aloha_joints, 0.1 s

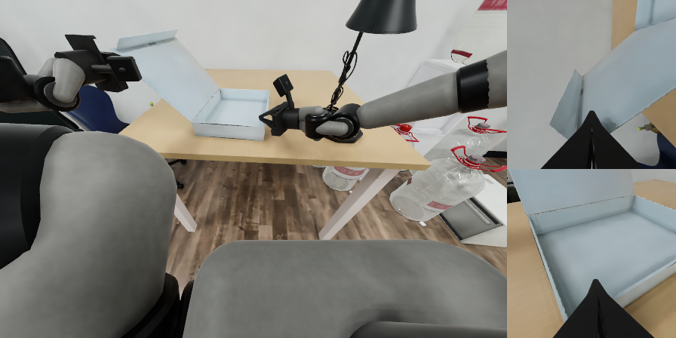R joints -100 40 -108 -102 94 -22 -4, 522 30 66, 58 77 -27, 80 -60 2, 0. L joints -39 113 -31 -116 9 -19 12, 539 380 219, 96 -28 -6, -5 2 -100, 0. Torso joints 349. Base. Camera 63 59 302, 69 0 -72, 0 -100 0
[-0.683, 1.964, -0.547, -2.026, 0.158, -0.338, 0.212, 0.00, -1.751, 0.699, -1.880, -1.778, 1.645, -0.381, -0.077, 0.00, 0.349, 0.000, 0.000, 0.000]

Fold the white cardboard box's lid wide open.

[-0.672, 1.957, -0.547, -2.008, 0.149, -0.350, 0.220, 0.00, -1.747, 0.695, -1.895, -1.779, 1.643, -0.365, -0.076, 0.00, 0.349, 0.000, 0.000, 0.000]
